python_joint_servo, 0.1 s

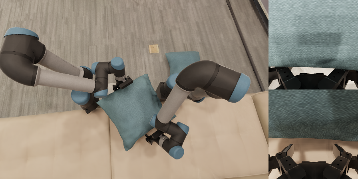R joints -116 -77 134 -135 -122 124, -296 -116 451, 46 33 -83, 44 -89 -11, 85. L joints -218 -111 148 -130 -104 55, 41 43 519, -25 -1 -97, -45 89 10, 85. Camera -294 10 1534, 30 -5 -95, -15 -99 0
right.servo_j([-2.017, -1.336, 2.343, -2.362, -2.131, 2.158])
right.gripper.move(0.085)
left.servo_j([-3.800, -1.929, 2.580, -2.266, -1.816, 0.960])
left.gripper.move(0.085)

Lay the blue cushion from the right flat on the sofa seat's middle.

right.servo_j([-1.971, -1.308, 2.316, -2.337, -2.162, 2.180])
left.servo_j([-3.900, -1.979, 2.588, -2.238, -1.800, 0.832])
